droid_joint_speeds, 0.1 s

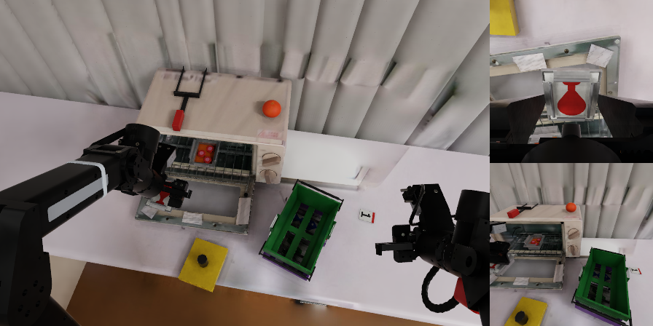R joints -12 68 51 -43 -12 -19, 292 -265 214, 50 9 -86, -19 98 -1, 30. L joints -3 99 61 -32 1 9, 365 236 111, 28 -5 -96, 15 99 0, 66. Camera 47 -2 793, 53 8 -84, 14 -99 0

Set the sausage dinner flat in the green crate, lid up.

[0.00, 0.00, 0.00, 0.00, 0.00, 0.00, 0.64, -0.21, -0.04, 0.05, -0.16, 0.15, 0.53, 0.24]
